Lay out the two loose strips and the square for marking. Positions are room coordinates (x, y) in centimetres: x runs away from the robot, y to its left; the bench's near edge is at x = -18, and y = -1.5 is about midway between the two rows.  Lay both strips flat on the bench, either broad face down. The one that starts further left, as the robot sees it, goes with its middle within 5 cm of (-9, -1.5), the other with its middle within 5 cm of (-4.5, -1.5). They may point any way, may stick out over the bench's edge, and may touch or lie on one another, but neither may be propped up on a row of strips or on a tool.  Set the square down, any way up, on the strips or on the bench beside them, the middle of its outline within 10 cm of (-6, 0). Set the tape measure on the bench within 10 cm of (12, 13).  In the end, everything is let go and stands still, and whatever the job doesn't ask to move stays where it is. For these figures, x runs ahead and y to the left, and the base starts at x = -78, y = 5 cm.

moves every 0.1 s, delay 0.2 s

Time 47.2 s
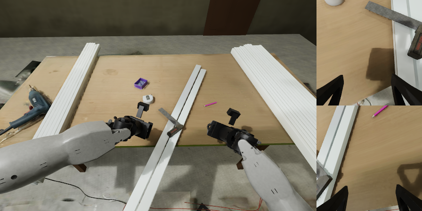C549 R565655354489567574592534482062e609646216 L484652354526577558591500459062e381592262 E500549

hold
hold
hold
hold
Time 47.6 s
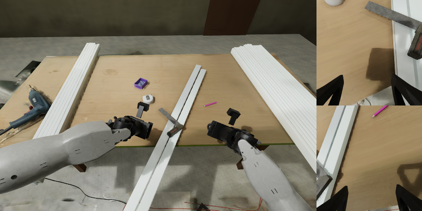C549 R565655354489567574592534482062e609646216 L484652354526577558591500459062e381592262 E500549

done
